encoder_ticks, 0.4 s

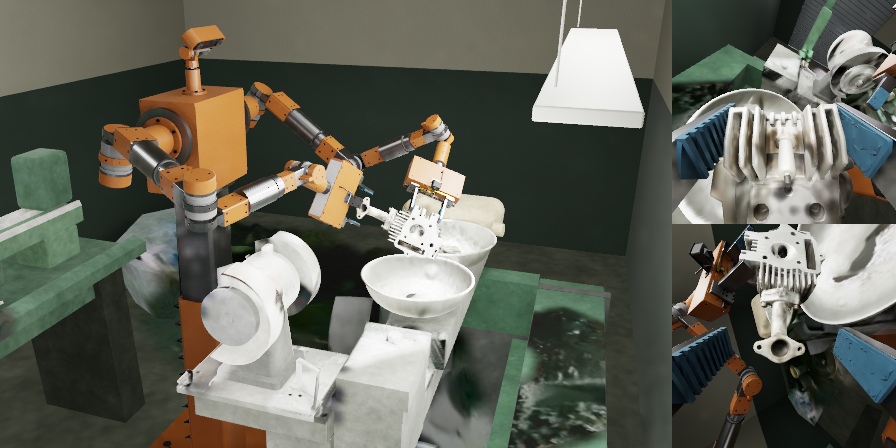R joints -12 60 11 -101 77 38 96, 496 -18 293, 33 79 -52, -23 -47 -85, 84. L joints -146 -96 96 -60 -60 95 37, 649 88 263, 1 -86 -51, -90 -24 37, 74. Camera 1031 -1678 880, -32 88 -34, 94 34 0
1908,2732,2168,895,2924,2476,3138,84,390,954,3141,1361,1369,3131,2465,74

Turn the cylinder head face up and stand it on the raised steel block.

1865,2774,2174,940,2907,2434,3142,83,390,954,3140,1362,1367,3132,2467,34
